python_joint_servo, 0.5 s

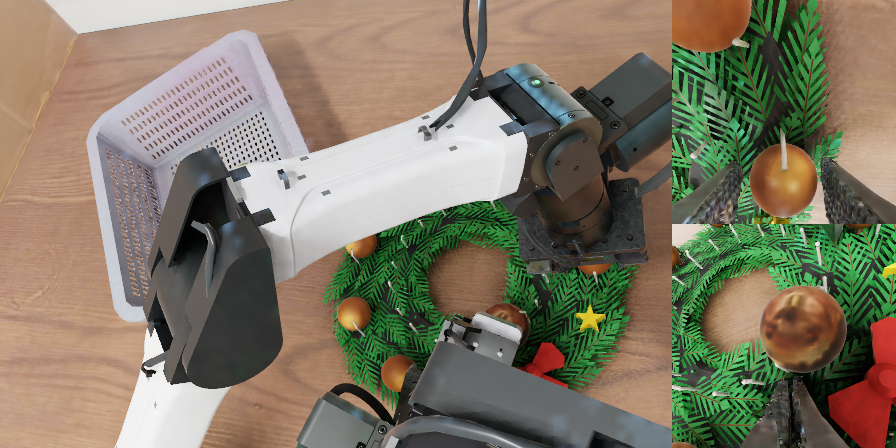R joints 73 101 34 -2 47 84, 207 -16 30, 78 -1 -63, -23 -93 -28, 0. L joints -48 138 115 -62 -1 -56, 320 -114 39, 7 -4 -100, 10 -99 5, 46. Camera -2 -201 699, 43 44 -79, 21 -90 -39
right.servo_j([1.271, 1.768, 0.598, -0.037, 0.827, 1.472])
right.gripper.move(0.000)
left.servo_j([-0.841, 2.417, 2.004, -1.076, -0.023, -0.973])
left.gripper.move(0.046)

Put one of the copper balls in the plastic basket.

right.servo_j([1.265, 1.785, 0.591, -0.052, 0.764, 1.469])
left.servo_j([-0.840, 2.423, 2.026, -1.091, -0.027, -0.975])
left.gripper.move(0.041)
